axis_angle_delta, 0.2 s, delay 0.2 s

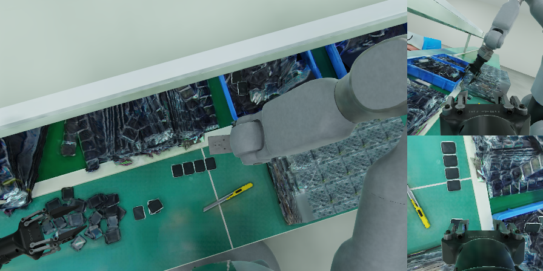R 391 -142 112, 28 -3 -96, 95 -9 28, 49. L 249 261 283, 23 -96 -16, -91 -27 32, 51. Camera 145 5 1157, 25 -5 -97, -21 -98 0

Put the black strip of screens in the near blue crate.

right position: -1.7 -0.7 -2.2; rotation: 0.14 0.91 -0.40 5.7; gripper: 5.1
left position: 0.0 0.0 0.0; rotation: 0.73 -0.63 0.27 0.1; gripper: 5.2
